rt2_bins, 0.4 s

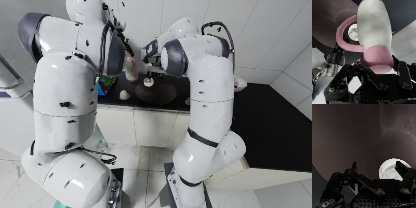R 681 -127 74, 0 0 -100, 22 98 0, 88. L 749 68 285, 26 -48 -84, 87 49 0, 62. Camera -114 8 611, 69 -14 -71, -13 -99 7

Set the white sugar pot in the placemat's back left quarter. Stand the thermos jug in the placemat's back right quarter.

0 111 100 127 128 128 122 0 125 92 152 128 127 163 193
